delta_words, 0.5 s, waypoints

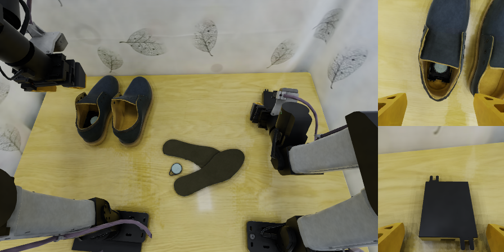R 250 538 304, 15 48 87, 99 0 -17, 75. L -321 364 278, -5 98 18, 99 3 10, 60. Camera 562, -4 91 41, 100 4 0

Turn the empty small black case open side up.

R right 1 down 9 away 5 ccw 1 close 1 L right 0 close 1
